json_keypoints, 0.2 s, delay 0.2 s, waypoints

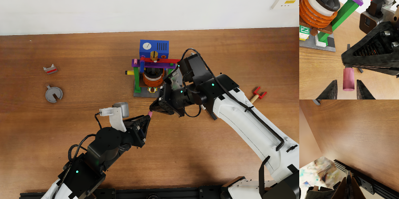R 278 9 201, -1 75 -66, -25 -64 -73, 3. L 237 36 208, 68 -62 -39, -24 -70 68, 24. Camera 70 30 787, 37 -2 -93, -3 -100 1
{"right": {"points": [279.3, -81.9, 279.6, 280.7, 16.0, 209.2, 274.9, 1.1, 192.3]}, "left": {"points": [155.2, 110.3, 254.5, 232.1, 21.1, 222.7, 242.7, 51.5, 193.1]}}

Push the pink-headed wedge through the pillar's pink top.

{"right": {"points": [278.7, -81.9, 280.1, 280.4, 15.0, 208.6, 275.2, 2.3, 194.1]}, "left": {"points": [159.6, 105.9, 250.8, 236.8, 16.5, 220.3, 247.3, 46.6, 190.1]}}
